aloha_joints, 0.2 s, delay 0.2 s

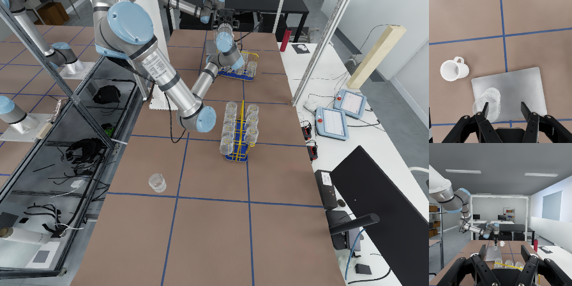R joints 44 -43 98 -3 119 32, 418 62 552, 2 100 -4, 100 -2 1, 88. L joints -77 -71 -99 -113 -131 -14, 372 811 138, 0 6 -100, -10 -99 -6, 79. Camera 403 -1122 1004, -2 57 -82, 100 5 1
[-1.342, -1.241, -1.723, -1.980, -2.295, -0.238, 0.90, 0.769, -0.754, 1.710, -0.060, 2.084, 0.552, 1.00]

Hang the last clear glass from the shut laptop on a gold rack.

[-1.364, -1.206, -1.711, -2.005, -2.300, -0.302, 0.90, 0.769, -0.754, 1.710, -0.060, 2.084, 0.552, 1.00]
